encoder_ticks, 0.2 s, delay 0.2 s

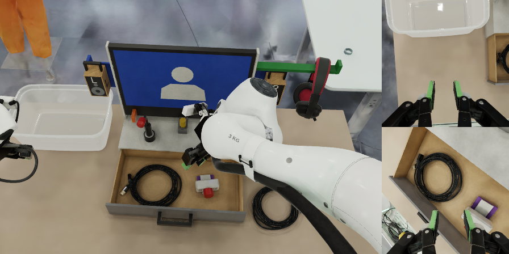R joints -13 11 43 -114 24 130 -19, 508 -43 144, -6 46 -89, 55 -72 -42, 40. L joints -47 -47 35 -142 37 121 -25, 455 390 261, 39 -1 -92, -4 -100 -1, 31. Camera 24 -54 1009, 58 2 -82, 3 -100 0
1895,2176,2538,746,2321,3523,1837,40,1513,1516,2452,432,2464,3425,1760,31

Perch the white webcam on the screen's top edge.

1813,2158,2561,686,2453,3526,1508,40,1513,1516,2452,432,2464,3425,1760,30
